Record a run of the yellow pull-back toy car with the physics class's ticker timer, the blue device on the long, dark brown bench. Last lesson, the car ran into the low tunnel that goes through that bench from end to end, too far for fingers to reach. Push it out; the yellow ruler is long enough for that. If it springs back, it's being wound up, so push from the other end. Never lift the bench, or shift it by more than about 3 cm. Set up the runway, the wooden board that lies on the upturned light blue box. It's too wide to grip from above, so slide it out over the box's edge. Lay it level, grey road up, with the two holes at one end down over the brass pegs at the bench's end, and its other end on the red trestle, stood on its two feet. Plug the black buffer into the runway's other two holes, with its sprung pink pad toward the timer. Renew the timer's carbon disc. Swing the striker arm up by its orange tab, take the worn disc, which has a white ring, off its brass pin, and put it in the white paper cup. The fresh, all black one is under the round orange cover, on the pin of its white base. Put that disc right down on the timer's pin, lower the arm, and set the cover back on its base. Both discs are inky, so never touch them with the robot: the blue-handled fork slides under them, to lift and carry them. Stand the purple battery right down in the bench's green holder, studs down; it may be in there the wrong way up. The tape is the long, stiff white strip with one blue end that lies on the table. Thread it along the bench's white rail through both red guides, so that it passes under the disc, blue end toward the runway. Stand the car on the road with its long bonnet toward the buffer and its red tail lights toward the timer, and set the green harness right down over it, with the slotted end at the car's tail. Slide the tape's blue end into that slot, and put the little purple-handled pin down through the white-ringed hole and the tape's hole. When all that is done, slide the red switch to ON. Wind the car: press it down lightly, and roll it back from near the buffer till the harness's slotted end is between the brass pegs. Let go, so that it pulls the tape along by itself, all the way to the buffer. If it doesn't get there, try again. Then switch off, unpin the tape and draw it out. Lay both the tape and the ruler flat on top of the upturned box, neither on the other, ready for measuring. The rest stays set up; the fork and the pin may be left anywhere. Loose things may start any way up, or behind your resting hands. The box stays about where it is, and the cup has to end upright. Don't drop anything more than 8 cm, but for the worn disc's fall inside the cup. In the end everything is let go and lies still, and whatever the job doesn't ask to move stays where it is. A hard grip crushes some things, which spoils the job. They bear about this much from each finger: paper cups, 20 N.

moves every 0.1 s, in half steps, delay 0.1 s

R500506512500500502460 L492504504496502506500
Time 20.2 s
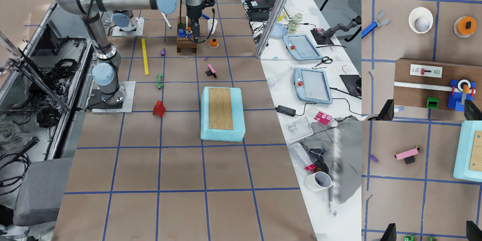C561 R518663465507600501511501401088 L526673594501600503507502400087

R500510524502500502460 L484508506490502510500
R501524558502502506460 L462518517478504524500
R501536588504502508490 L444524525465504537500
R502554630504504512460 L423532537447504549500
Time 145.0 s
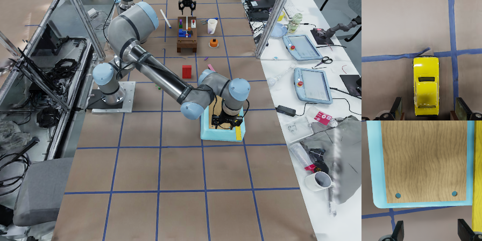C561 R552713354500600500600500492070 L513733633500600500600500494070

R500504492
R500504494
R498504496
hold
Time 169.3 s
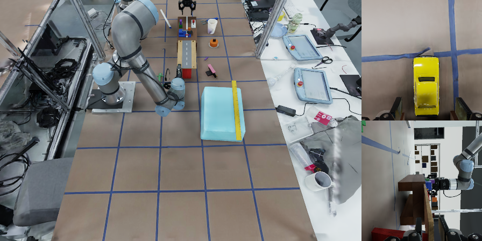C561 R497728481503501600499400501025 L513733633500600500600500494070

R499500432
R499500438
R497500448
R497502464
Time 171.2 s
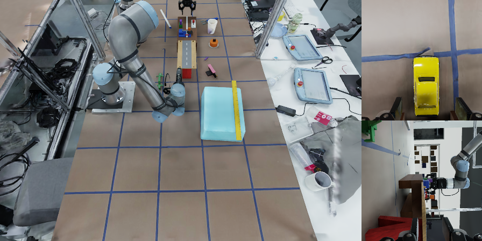C561 R497725470502501600499400501041 L513733633500600500600500494070

R494370522476472494510
R494390530462460493500
R497414536450450491500
R507454538432442487500
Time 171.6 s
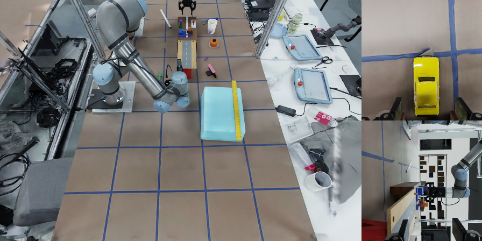C561 R496711472492510599497401510058 L513733633500600500600500494070

R517486536418440481500
R536508529406444475500
R556522521400450469500
R582524513395464462500
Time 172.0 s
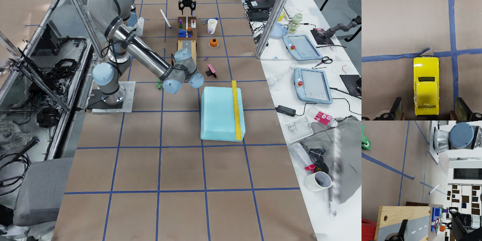C561 R497708476470540586485409537058 L513733633500600500600500494070

R604522508393476454500
R632512506397490442500
R652500506401502433500
R666492510411514425500
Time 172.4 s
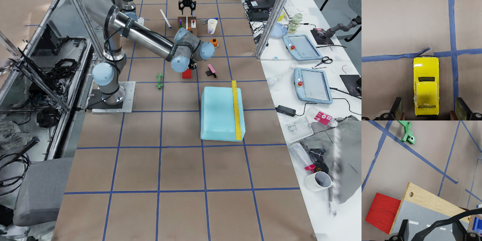C561 R508712478471578556464437569058 L513733633500600500600500494070

R676486513421522419500
R664508516437526423500
R650532518451528427500
R618576516467524440500
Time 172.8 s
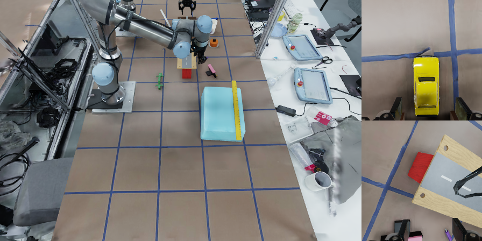C561 R528713478501597526455477587058 L513733633500600500600500494070

R592614515477520454500
R562624511488516466500
R542624509492512476500
R524594506496508486500
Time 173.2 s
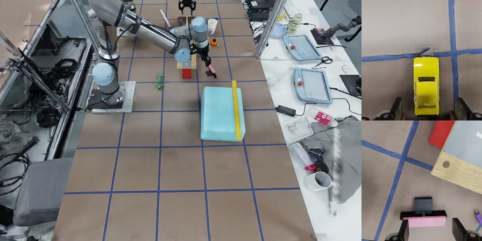C561 R541724480524596514461497592058 L513733633500600500600500494070

R514568504498504492500
R506540504
R504522502
R500512502
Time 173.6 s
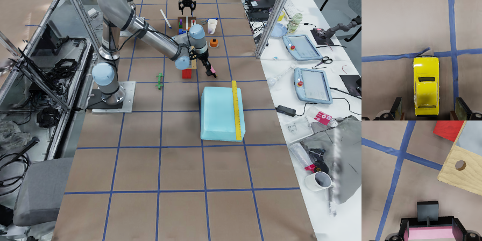C561 R543733481528595512463500593058 L513733633500600500600500494070

R500506502
hold
hold
hold
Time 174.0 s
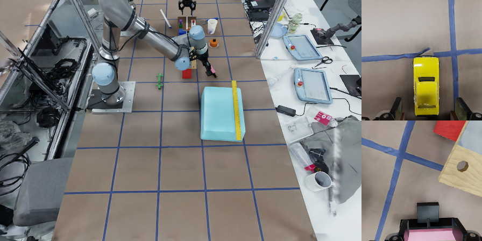C561 R543734481529595512463500593058 L513733633500600500600500494070

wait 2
R502504500
R504510500
R508522502
R512534504498500500500
R518548506
R522558508
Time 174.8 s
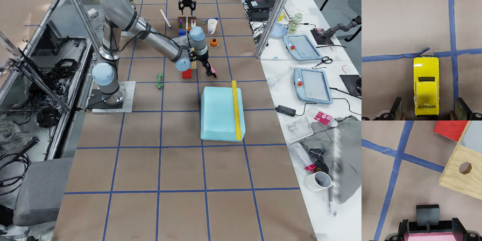C561 R544737481528595511463500593058 L513733633500600500600500494070

R522562508498502500500
R522560508
R518550506
R516540506
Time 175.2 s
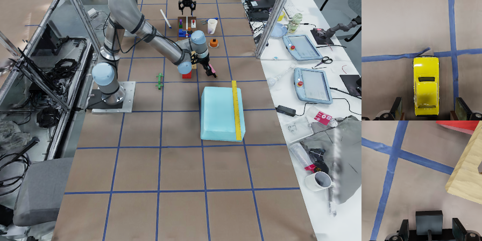C561 R546744482528595510463501593058 L513733633500600500600500494070

R512528504
R508518502
R506510500
R504504500
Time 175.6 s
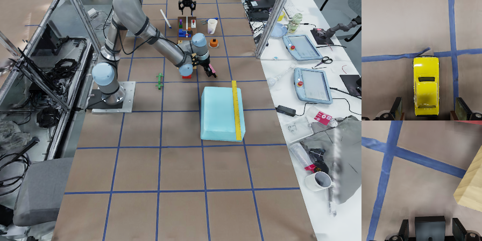C561 R547748483528595510464501593058 L513733633500600500600500494070

R504500500500500500460
R504500500500500500460
R502498500500500500460
hold
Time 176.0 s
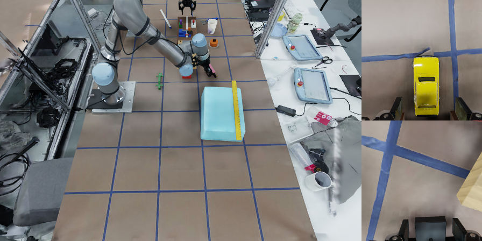C561 R548749483528595510464501593053 L513733633500600500600500494070

R500500500500500500460
R500500500500500500461
R500500500500500500461
R500494500500500500461
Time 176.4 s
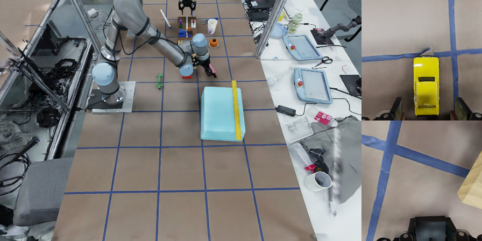C561 R548749483528595510464501593040 L513733633500600500600500494070

R500488500
R500468500
R500448500
R500410500
R500380500
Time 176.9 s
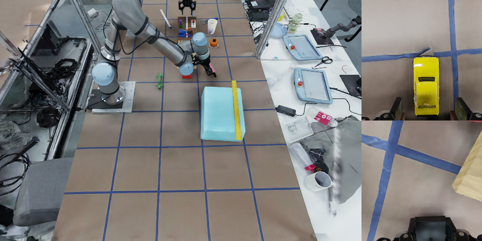C561 R548746483528596510464501593040 L513733633500600500600500494070

R498344500
R498318500498500500490
R482320500490496508490
R466330498482494516490
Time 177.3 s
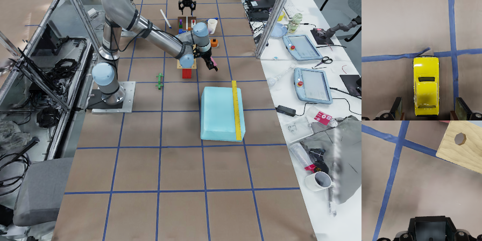C561 R548730482528596510464501593040 L513733633500600500600500494070

R436366495468488532490
R412400491455482545490
R388432486441474557490
R372456482431466565490
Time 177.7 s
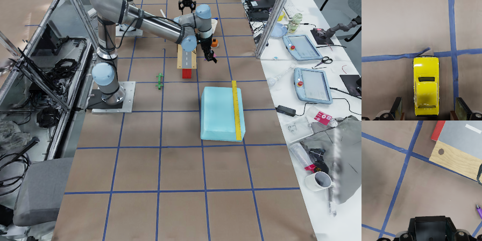C561 R541713482516599500459507591040 L513733633500600500600500494070

R370466478423458569490
R372474474419452571490
R384476474417446571490
R396476474417442569490
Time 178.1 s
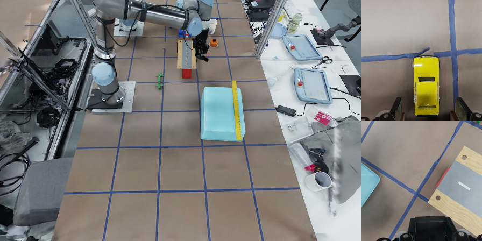C561 R526709480491595470442519579040 L513733633500600500600500494070

R414480477417436567490
R428484481419432565490
R444488487421428563490
R464492493441444547490
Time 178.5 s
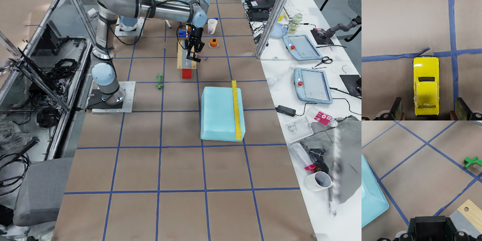C561 R514707477478574436419523554040 L513733633500600500600500494070

R480494498460460533490
R492496500478476518490
R496498502488488510490
R498500500494494504490
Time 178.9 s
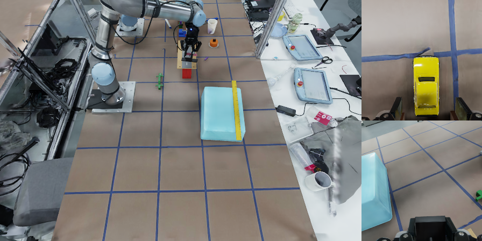C561 R511706476482556419407517533040 L513733633500600500600500494070

hold
hold
hold
hold
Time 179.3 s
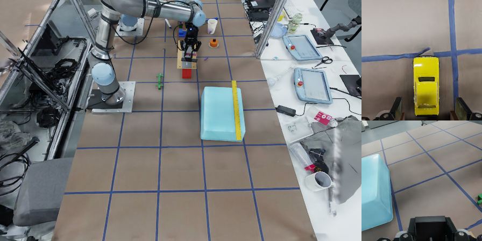C561 R511706476483554418406516530040 L513733633500600500600500494070

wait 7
R496502500506502504490
R492508500514504506490
R480520502530508512490
R472532502546512515490
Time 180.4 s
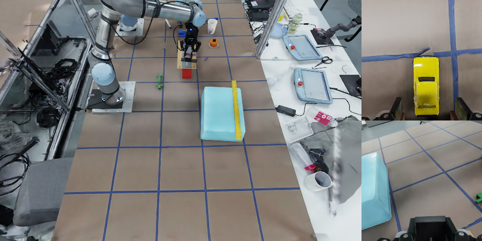C561 R510707476481556419406515532040 L513733633500600500600500494070

R464546509568512519490
R458556513586512521490
R464558519602506517490
R472558524612498510490
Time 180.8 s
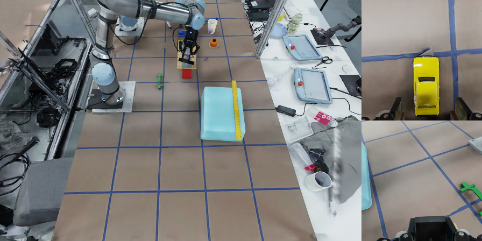C561 R506712476472572437408499539040 L513733633500600500600500494070

R488550530616488496490
R500544532616480486490
R516532532612472472490
R526522530607466460490
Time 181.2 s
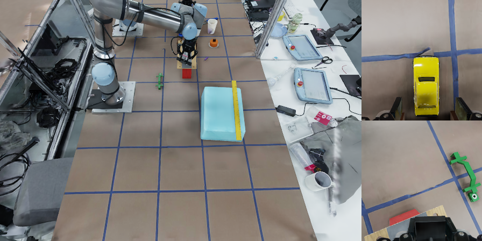C561 R503719479472593476407480532040 L513733633500600500600500494070

R532518526595464455490
R534514521583464451490
R530514516563470457490
R524518510547476463490
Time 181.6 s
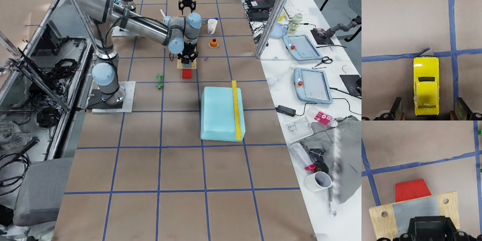C561 R507722482488598514402487511040 L513733633500600500600500494070

R516522506530484474490
R510526504518490484490
R506524502510494490490
R502520502504496496490
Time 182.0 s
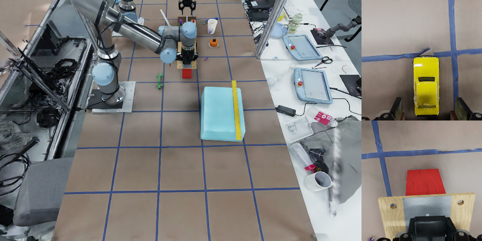C561 R509724483499596529400498502040 L513733633500600500600500494070

R500516500
R500512500
R500508500
R500506500
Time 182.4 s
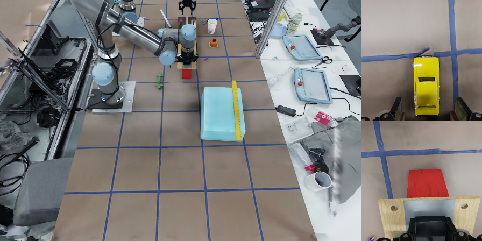C561 R509726483500595530400500501040 L513733633500600500600500494070

R500504500
hold
hold
hold
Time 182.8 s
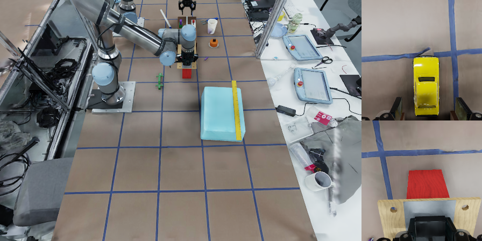C561 R509726483500595530400499501040 L513733633500600500600500494070

hold
R500500500500500500517
R500500500500500500517
R500498500502500500517
R500498500502500500517
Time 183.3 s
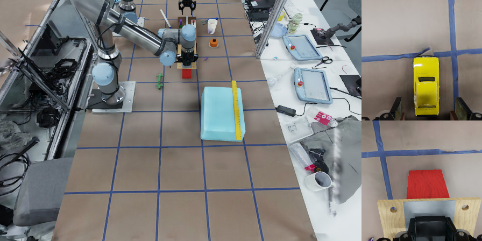C561 R509726483500595530400499501040 L513733633500600500600500494070

R500492498512502500516
R498486496522502500500
R498480490544502499500
R498472486562500499500
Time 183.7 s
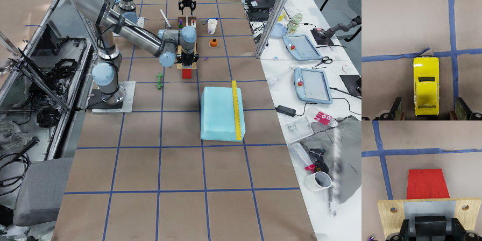C561 R509726483500594534400499501057 L513733633500600500600500494070

R498470480576500499500
R500468478582502497500
R500472478574502497500
R502478480562502497500
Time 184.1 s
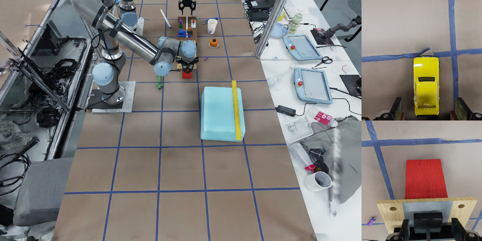C561 R509723481499581559400499500057 L513733633500600500600500494070

R502484486544502497500
R502490490528502500500
R502494494514502500500
R500496498508502500500
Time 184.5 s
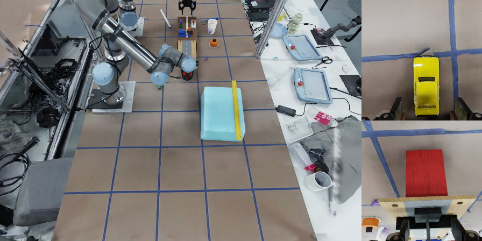C561 R509721479500567574400499501057 L513733633500600500600500494070

hold
hold
hold
hold
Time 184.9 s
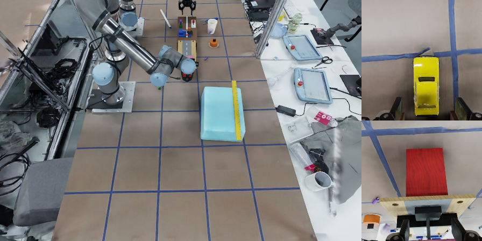C561 R509720479501565576400499502057 L513733633500600500600500494070

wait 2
R500504504
R502506508
R502512514
R502518522
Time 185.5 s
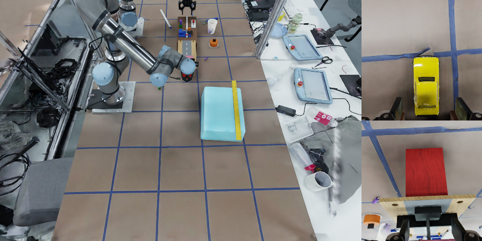C561 R509721479501565576400500502057 L513733633500600500600500494070

R502524526
R502526530
R502522526
R500518522
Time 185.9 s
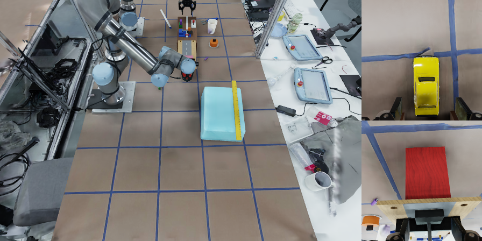C561 R509723482501565576400500502057 L513733633500600500600500494070

R500512514
R500508508
R500506506500500498460
R500504504500500498460
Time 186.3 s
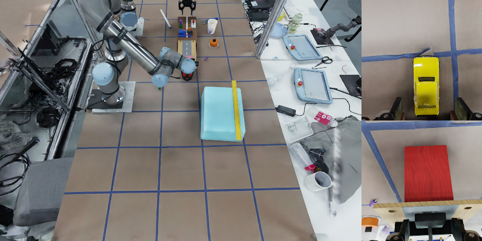C561 R509724484501565576400500502057 L513733633500600500600500494070

R500502502500500498460
hold
R500502502500500500460
R500500500500500500461
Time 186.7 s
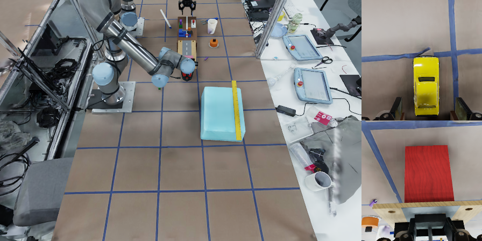C561 R509725484502565576400501502040 L513733633500600500600500494070

R500500500500500500461
R500500500500500500461
hold
R500496500
R498492500
R500480498492500502490
R500470498486500502490
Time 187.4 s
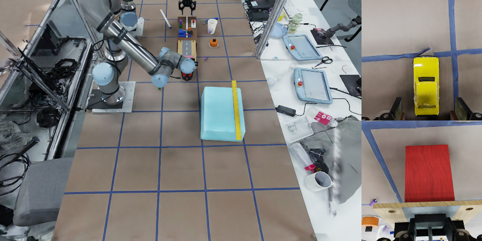C561 R509725485502565576400501502040 L513733633500600500600500494070

R500460494468500500490
R502454492454500501490
R502454490434500501490
R502456488418500499490
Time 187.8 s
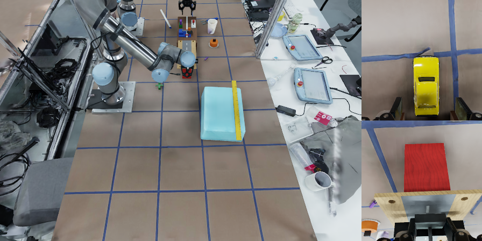C561 R509721484501573569400500502040 L513733633500600500600500494070

R504458486408500499490
R504460484400500499490
R506462482398502499490
R506462482396502498490
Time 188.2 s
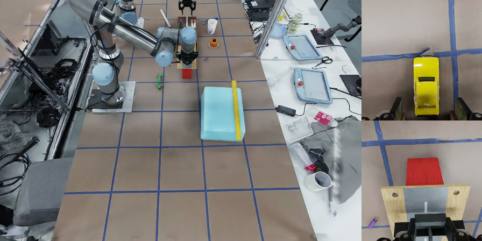C561 R509717483499592538400499501040 L513733633500600500600500494070

R506462482396502498490
R506466484394500498490
R506468484394500500490
R506472486394500500490
